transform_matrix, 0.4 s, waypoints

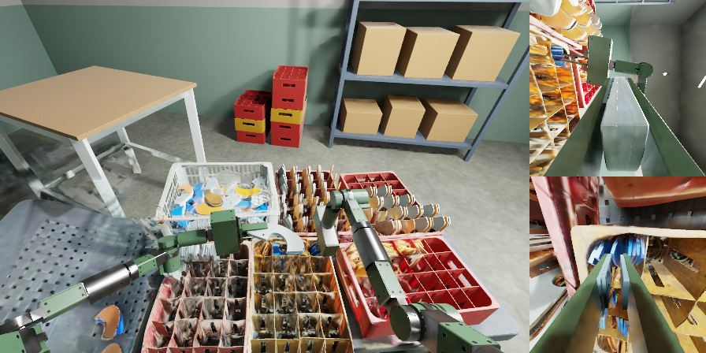R 709 -201 125, 15 1 -99, -99 -5 -15, 10. L 644 6 306, 18 -98 -1, 0 -1 100, 12. Base. Camera 135 -1 908, 79 0 -62, 0 -100 -1
right matrix: 0.053 -0.987 0.155 0.709 -0.999 -0.051 0.013 -0.201 -0.004 -0.155 -0.988 0.125; gripper: 0.010
left matrix: 0.984 -0.004 0.176 0.644 0.176 -0.007 -0.984 0.006 0.005 1.000 -0.007 0.306; gripper: 0.012
base: 0.000 0.000 0.000

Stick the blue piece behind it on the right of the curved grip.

right matrix: 0.043 -0.984 0.174 0.714 -0.999 -0.041 0.013 -0.202 -0.005 -0.174 -0.985 0.125; gripper: 0.008
left matrix: 0.985 -0.001 0.175 0.644 0.175 -0.011 -0.985 0.006 0.003 1.000 -0.011 0.306; gripper: 0.000
base: 0.000 0.000 0.001
